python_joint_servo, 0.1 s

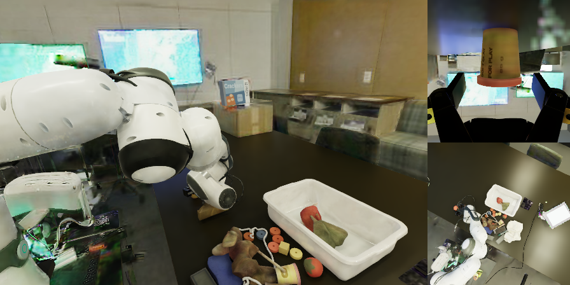R joints -20 80 46 -97 54 149 -150, 519 418 56, -6 94 -33, -100 -7 0, 78. Camera 290 -446 557, 35 88 -31, 92 -38 -6
arm.servo_j([-0.341, 1.403, 0.803, -1.700, 0.938, 2.594, -2.612])
arm.gripper.move(0.078)

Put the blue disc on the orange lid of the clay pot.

arm.servo_j([-0.401, 1.296, 0.825, -1.817, 0.960, 2.607, -2.589])
arm.gripper.move(0.074)
